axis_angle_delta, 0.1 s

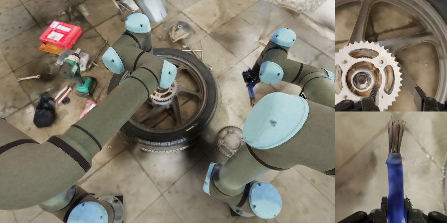R 517 -449 115, 0 0 -100, 15 99 0, 24. L 538 64 203, -5 2 -100, -33 94 3, 52. Camera 62 10 926, 40 -2 -92, -11 -99 -2

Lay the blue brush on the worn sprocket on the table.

right position: -9.6 4.4 0.8; rotation: -0.43 -0.90 0.04 0.2; gripper: 0.0
left position: 0.0 0.0 0.0; rotation: 0.72 0.68 0.09 0.1; gripper: 5.2
